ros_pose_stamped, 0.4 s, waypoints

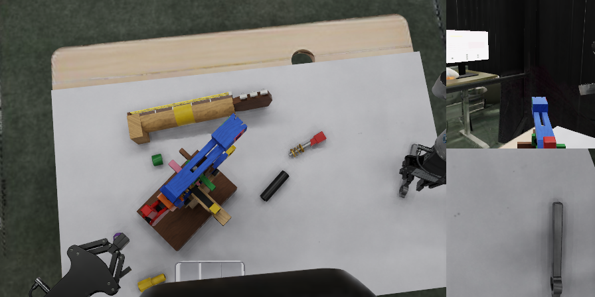R 224 -363 71, -27 13 -95, -43 -90 0, 19. L 170 157 289, 65 -73 -21, -75 -67 0, 0. Camera 147 14 1018, 19 -2 -98, -11 -99 0
right_pose: {position: {x: 0.2244, y: -0.3630, z: 0.0713}, orientation: {x: -0.964, y: 0.217, z: 0.148, w: 0.036}}
right_gripper: {position: 0.0186}
left_pose: {position: {x: 0.1697, y: 0.1574, z: 0.2887}, orientation: {x: 0.711, y: -0.318, z: 0.573, w: 0.257}}
left_gripper: {position: 0.0000}

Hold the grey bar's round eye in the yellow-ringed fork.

right_pose: {position: {x: 0.2862, y: -0.3946, z: 0.0407}, orientation: {x: -0.976, y: 0.219, z: -0.011, w: 0.001}}
right_gripper: {position: 0.0173}
left_pose: {position: {x: 0.1699, y: 0.1573, z: 0.2888}, orientation: {x: 0.711, y: -0.318, z: 0.573, w: 0.256}}
